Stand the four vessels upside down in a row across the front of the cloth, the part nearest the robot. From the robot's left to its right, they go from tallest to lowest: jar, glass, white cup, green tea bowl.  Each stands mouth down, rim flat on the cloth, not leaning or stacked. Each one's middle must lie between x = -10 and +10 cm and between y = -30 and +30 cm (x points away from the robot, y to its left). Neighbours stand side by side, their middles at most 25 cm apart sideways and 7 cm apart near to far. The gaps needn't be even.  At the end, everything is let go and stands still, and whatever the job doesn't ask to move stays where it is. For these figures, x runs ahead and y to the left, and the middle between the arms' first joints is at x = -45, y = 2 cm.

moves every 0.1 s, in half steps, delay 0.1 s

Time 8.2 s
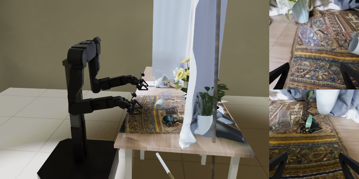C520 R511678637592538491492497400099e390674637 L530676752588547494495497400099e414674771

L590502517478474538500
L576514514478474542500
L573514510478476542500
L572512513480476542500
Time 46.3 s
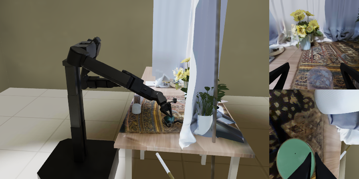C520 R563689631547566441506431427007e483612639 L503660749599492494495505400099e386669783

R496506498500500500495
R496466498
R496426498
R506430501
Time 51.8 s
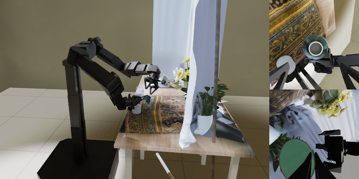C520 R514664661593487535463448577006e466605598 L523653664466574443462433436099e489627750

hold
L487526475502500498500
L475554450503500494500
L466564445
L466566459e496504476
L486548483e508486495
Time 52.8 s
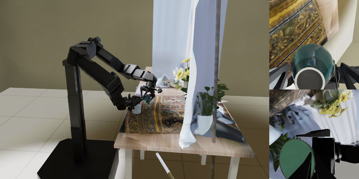C520 R513664660593488535464449578006e466605598 L516666652466575444460434436099e488628744

L509498507
L509498507
L509498507
L507498505502498498460
L507500505502498498460
L505500506500500498462
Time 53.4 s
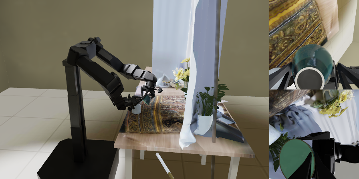C520 R514664660593487535464449578006e466605598 L517666652468576443461435435077e488628744

L500498502500502498472
L500500502500500498472
L500498502500500500472
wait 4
R500502500500500500527
R500502500500500500527
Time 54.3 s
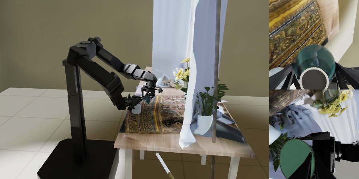C520 R514664661593487535464448578010e466605598 L517666652467576444460435435077e488628744

R500500500500500500522
hold
hold
hold
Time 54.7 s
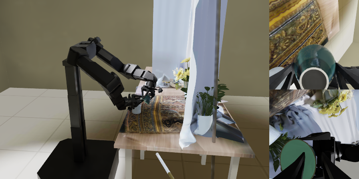C520 R514664661593487535464448578032e465605598 L517666653467576444460435435077e488628744

hold
R466504483500500500512
R430510467500500500511
R408520431498500504514e418520422 L494510497501504494490
R407528403499502506509e390518405 L489520495503508488490e509484507
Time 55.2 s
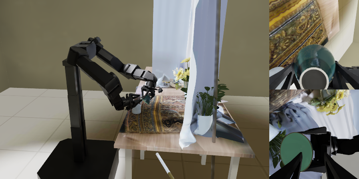C520 R504664657591485539459450576045e459605592 L517666652468576443459435436077e488628744

R420522372503510506511 L473542495505518473490e507488509
R435510378500504502507 L466554502510526461490
R439510380498504502510e392482433 L458560500510530457490
R440520367494506503507e385484438 L447562495508532457490
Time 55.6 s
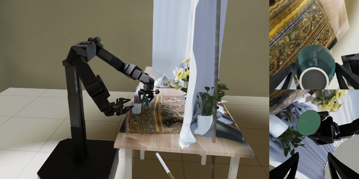C520 R491665639591485538460447575057e443605579 L514673651479584449439449439077e489627745

R463518397494510501500 L439566494508532459490
R491514453492506501500 L441562496510532459490
R506502499 L445558496510532457490
R502500504e475514493 L445556494508532457490
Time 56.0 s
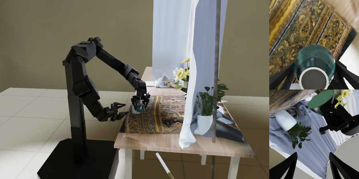C520 R485667623593488535464448578062e430603572 L506684649499590457415477452077e487629745

Re467514491 L447568495507526467490
R497502490 L452578499507522475490
R495504490 L468564501505512487490
L482548502
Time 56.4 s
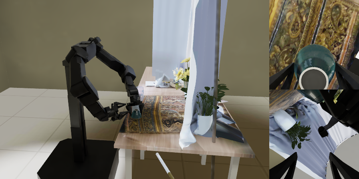C520 R485667624593487535463448577062e427604571 L499695649514590459406500467077e486632743

Re479508494 L496532498
Re477508494 L496528498
R498500496 L491522493
L485522492
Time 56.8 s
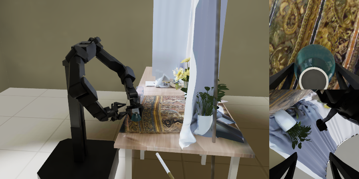C520 R485667624593487535464448577062e425605571 L500701650515590460406500466077e484634743

L485516492
L487510493
L487512495
L487512495
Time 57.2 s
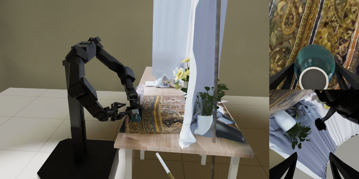C520 R485667624593487535464448577062e425605571 L500702649515590460406500467077e484634742

L487512495
L487510495
L488510497
L488510499
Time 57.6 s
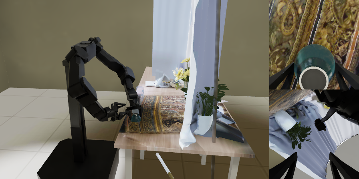C520 R485667624593487535464448577062e425605571 L500702649515590459406501467077e484634742

L488510499
L490510499
L490510501
L492510503
L492510503
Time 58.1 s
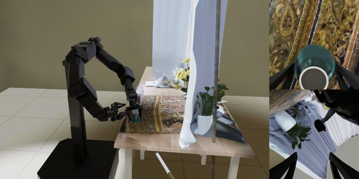C520 R485667624593487535464448577062e424605571 L499702648515590459406501467077e484634741

L492510503
L494510505
L492510505
L494510505
L492510503
L494510505
L492510503
L494510505502500502522
L494510505502500502522
L494510505502500502520
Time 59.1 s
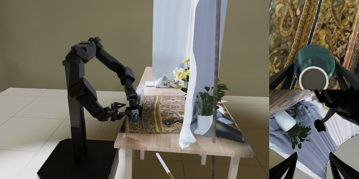C520 R485667624593487535464448577062e424605571 L499703649515590460406500467093e484635741

L498500500500500502505
L494502499
L496500498
L496500498
L494486505
L493472509
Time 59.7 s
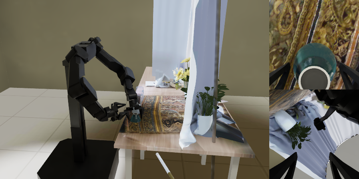C520 R485667624593487535464448577062e424605571 L499703649515591461406501467096e484635742

L490438521
L497406532
L515396563493496495500
L532388577489492493500
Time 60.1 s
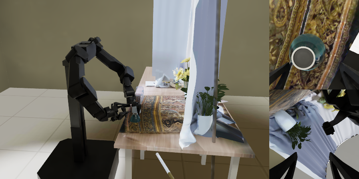C520 R485667624593487535464448577062e424605571 L493695654512592463405499468097e485634748

L537408605489486491500e505484626
L543422620489482491500e490492636
L541430624487478491500
L535436627487476491500
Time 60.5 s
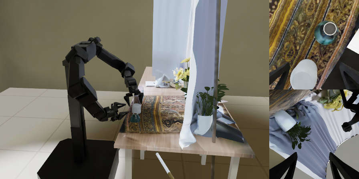C520 R485667624593487535464448577062e424605571 L500681677521589460410501456097e485631772

L535430625487474487500
L539428627487472487500
L537430625485472488500
L537432627487470487500e438482617
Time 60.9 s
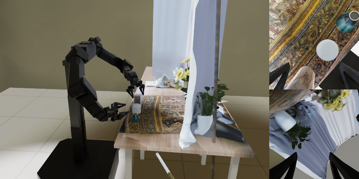C520 R485667624593487535464448577062e424605571 L506673698532586459419503442097e478628793

L536432629487470487500e431480612
L535432627486470485500
L536434617489474487500
L531440603491478489500
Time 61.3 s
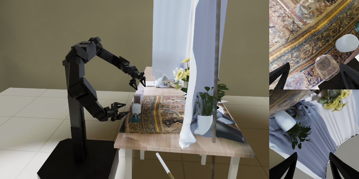C520 R485667624593487535464448577062e424605571 L512665721545580461432503427097e467625812

L521454570495486492500
L513464545497492494500
L510470519495496494500e485494514
L507476511e489498509
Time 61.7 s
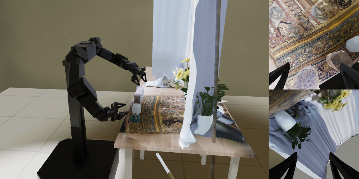C520 R485667624593487535464448577062e424605571 L515660733551577463439502421097e460621821

L507478509
L507476507
L509476507
L509476507
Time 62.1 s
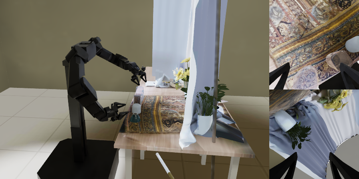C520 R485667624593487535464448577062e424605571 L515660733551577462439502421097e459621821

L507480507
L504488504
L502492500
L502494500
